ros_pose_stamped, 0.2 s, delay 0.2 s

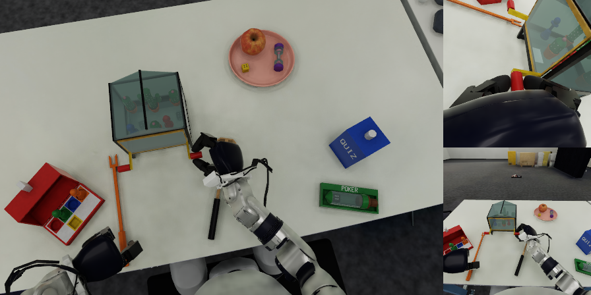R 388 36 64, 31 80 -52, 91 -7 42, 16, tips -19 73 128, -18 95 123, -47 35 52. L 202 254 44, 22 0 -98, 5 -100 1, 48, tips 22 56 133, 20 109 132, 49 36 55. Camera 181 6 755, 30 -5 -95, -18 -98 0
right_pose: {position: {x: 0.3878, y: 0.0358, z: 0.0639}, orientation: {x: -0.570, y: -0.661, z: -0.459, w: 0.166}}
right_gripper: {position: 0.0164}
right_thumb: {thumb_x: -0.0186, thumb_y: 0.0735, thumb_z: 0.1283}
right_index: {index_x: -0.0185, index_y: 0.0953, index_z: 0.1228}
right_middle: {middle_x: -0.0474, middle_y: 0.0348, middle_z: 0.0522}
left_pose: {position: {x: 0.2019, y: 0.2543, z: 0.0437}, orientation: {x: 0.993, y: 0.024, z: 0.111, w: 0.002}}
left_gripper: {position: 0.0477}
left_thumb: {thumb_x: 0.0216, thumb_y: 0.0557, thumb_z: 0.1334}
left_index: {index_x: 0.0204, index_y: 0.1088, index_z: 0.1321}
left_middle: {middle_x: 0.0491, middle_y: 0.0362, middle_z: 0.0552}

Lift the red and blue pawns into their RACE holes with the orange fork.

right_pose: {position: {x: 0.3892, y: 0.0352, z: 0.0659}, orientation: {x: -0.571, y: -0.658, z: -0.463, w: 0.162}}
right_gripper: {position: 0.0005}
left_pose: {position: {x: 0.2024, y: 0.2546, z: 0.0224}, orientation: {x: 0.994, y: 0.023, z: 0.111, w: -0.002}}
left_gripper: {position: 0.0442}
left_thumb: {thumb_x: 0.0217, thumb_y: 0.0549, thumb_z: 0.1335}
left_index: {index_x: 0.0205, index_y: 0.1093, index_z: 0.1322}
